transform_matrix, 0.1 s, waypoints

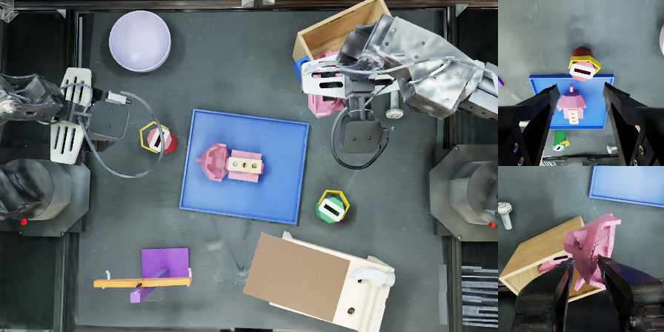R 172 -137 223, 1 1 -100, -4 100 1, 23. L 113 264 182, -4 -26 -96, 99 -14 0, 46. Camera 0 -8 853, 7 3 -100, 1 -100 -3
right matrix: -0.999 -0.037 0.009 0.172 -0.037 0.999 0.010 -0.137 -0.010 0.009 -1.000 0.223; gripper: 0.023
left matrix: 0.134 0.990 -0.039 0.113 0.954 -0.140 -0.264 0.264 -0.267 -0.002 -0.964 0.182; gripper: 0.046

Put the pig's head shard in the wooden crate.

right matrix: -1.000 -0.016 0.010 0.196 -0.016 1.000 0.013 -0.152 -0.010 0.013 -1.000 0.224; gripper: 0.000
left matrix: 0.133 0.990 -0.039 0.113 0.954 -0.139 -0.264 0.264 -0.267 -0.002 -0.964 0.182; gripper: 0.045
